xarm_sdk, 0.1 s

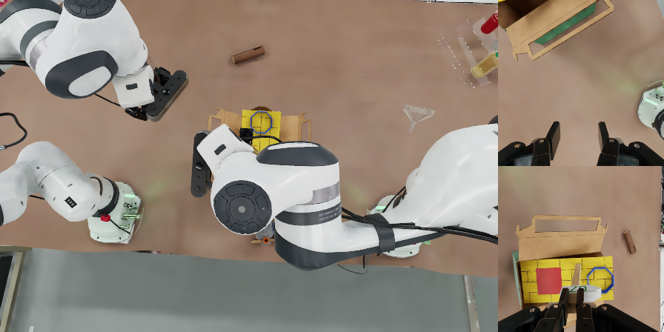R 69 34 458, 49 1 -87, 87 -2 49, 13. L 193 270 413, 0 0 -100, -88 48 0, 48. Camera -145 23 1114, 26 0 -96, 5 -100 1
right.set_servo_cartesian([69.0, 33.8, 458.2, 150.8, -1.1, 89.0])
right.set_gripper_position(121)
left.set_servo_cartesian([192.6, 270.3, 412.7, -179.9, 0.1, -118.9])
left.set_gripper_position(451)

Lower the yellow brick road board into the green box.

right.set_servo_cartesian([70.2, 33.2, 432.0, 150.6, -0.7, 88.6])
right.set_gripper_position(0)
left.set_servo_cartesian([192.4, 270.2, 412.7, -179.9, 0.1, -118.9])
left.set_gripper_position(454)
